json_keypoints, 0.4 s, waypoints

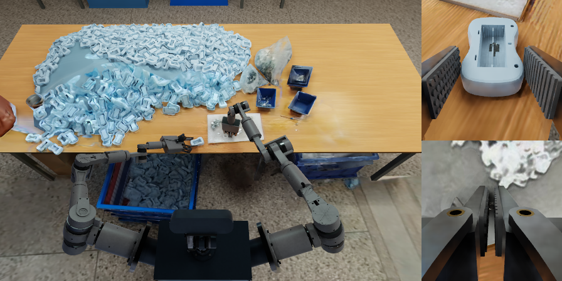R 657 -133 23, 20 -5 -98, -24 -97 0, 4. L 602 88 21, 38 -75 -54, -89 -45 -1, 51. Camera -155 -27 1306, 52 1 -86, 1 -100 0
{"right": {"points": [633.2, -126.5, 140.7, 659.7, -120.9, 23.2, 653.8, -144.2, 23.2]}, "left": {"points": [555.9, 178.3, 85.3, 570.2, 72.2, 20.7, 633.3, 103.9, 21.0]}}

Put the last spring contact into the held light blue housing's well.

{"right": {"points": [631.9, -116.0, 162.7, 657.8, -112.1, 45.1, 652.8, -132.1, 45.1]}, "left": {"points": [555.9, 178.4, 85.2, 572.3, 73.3, 20.6, 631.3, 102.9, 21.0]}}
